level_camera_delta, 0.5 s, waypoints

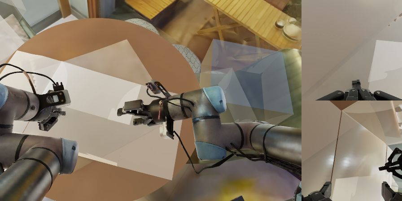R 35 671 269, -76 65 3, -64 -76 4, 87. L -183 707 286, 27 91 31, 12 -35 93, 1. Camera 751, 16 88 45, 98 -18 0

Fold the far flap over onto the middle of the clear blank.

R485508502500500500501 L499502499499500500499
